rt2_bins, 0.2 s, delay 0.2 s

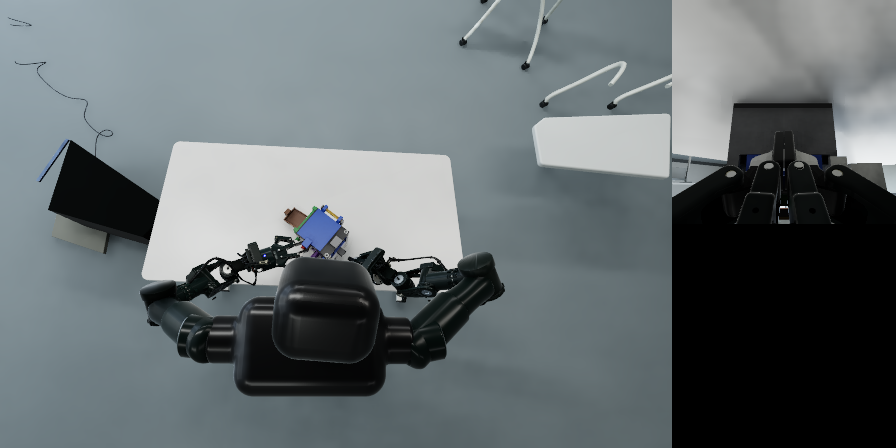R 274 -109 68, 44 56 -70, -79 61 0, 3. L 305 64 120, 39 -89 -24, -92 -40 -1, 29. Camera 10 -45 1283, 31 0 -95, 2 -100 1

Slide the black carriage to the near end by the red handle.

0 128 128 128 128 128 128 246 127 127 128 128 128 128 171
